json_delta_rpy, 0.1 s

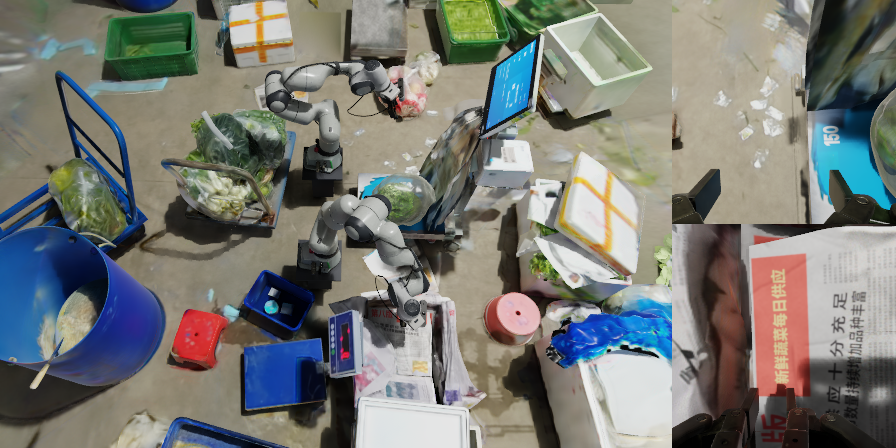R 374 -605 313, 3 18 -98, -7 -98 -19, 26. L 345 359 656, 43 2 -90, -2 -100 -3, 88. Camera 50 -1195 2413, 0 45 -89, 100 2 1

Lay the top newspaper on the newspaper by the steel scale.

{"right": {"position": {"x": -0.1, "y": 1.2, "z": 0.2}, "rotation": {"roll": -0.2, "pitch": 0.2, "yaw": -0.1}}}
